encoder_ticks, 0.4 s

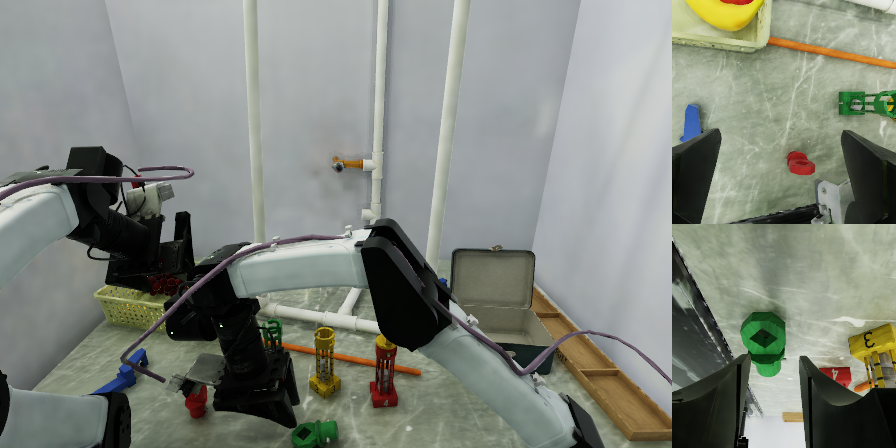R joints 76 141 127 -87 2 -14, 110 76 52, 0 -19 -98, 100 1 0, 34. L joints 10 48 55 -52 21 3, 226 290 213, 72 -22 -66, -10 -97 21, 89. Camera -321 -11 520, 94 3 -35, 3 -100 0
2914,3649,3490,1058,2073,1889,34,2159,2599,2671,1453,2281,2084,89

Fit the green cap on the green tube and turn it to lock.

2923,3665,3504,1012,2087,1889,34,2159,2599,2671,1453,2281,2084,89
